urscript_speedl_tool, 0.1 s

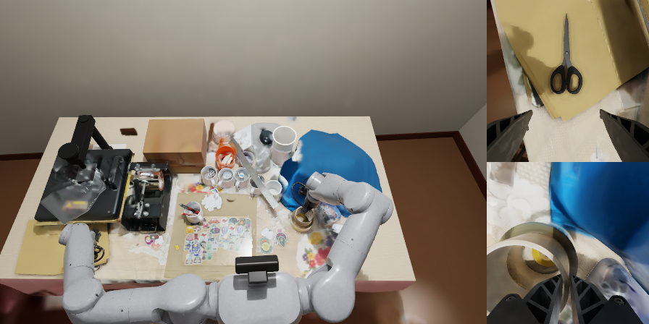R 294 1305 521, 0 100 0, 67 0 75, 5. L -672 1276 325, -25 97 6, 26 0 97, 72. Camera 1391, -1 86 52, 100 1 0

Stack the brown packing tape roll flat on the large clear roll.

speedl(in_tool([0.001, -0.004, 0.000, 0.00, 0.00, 0.00]), a=5) # right
rq_move(163) # right
speedl(in_tool([0.000, 0.000, 0.000, 0.00, 0.00, 0.00]), a=5) # left
rq_move(29) # left
